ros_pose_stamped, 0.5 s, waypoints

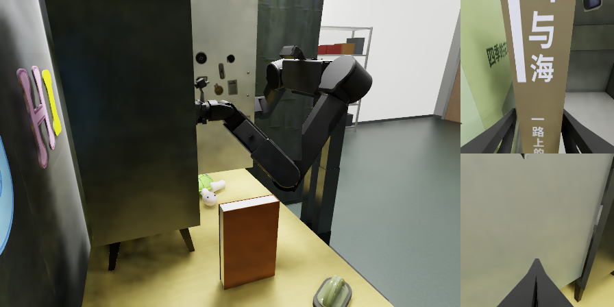R 308 -264 342, 48 88 0, 88 -48 -1, 0. L 540 51 469, 100 1 0, 1 -100 0, 47. Camera 676 933 651, -32 -88 -34, -94 35 0
right_pose: {position: {x: 0.3076, y: -0.2642, z: 0.3423}, orientation: {x: -0.608, y: -0.359, z: -0.607, w: 0.364}}
right_gripper: {position: 0.0000}
left_pose: {position: {x: 0.5395, y: 0.0510, z: 0.4693}, orientation: {x: -0.706, y: -0.003, z: -0.708, w: 0.004}}
left_gripper: {position: 0.0469}

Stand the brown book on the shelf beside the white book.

right_pose: {position: {x: 0.3073, y: -0.2635, z: 0.3415}, orientation: {x: -0.611, y: -0.358, z: -0.607, w: 0.361}}
left_pose: {position: {x: 0.4353, y: 0.0574, z: 0.4593}, orientation: {x: -0.698, y: 0.003, z: -0.716, w: -0.003}}
left_gripper: {position: 0.0487}
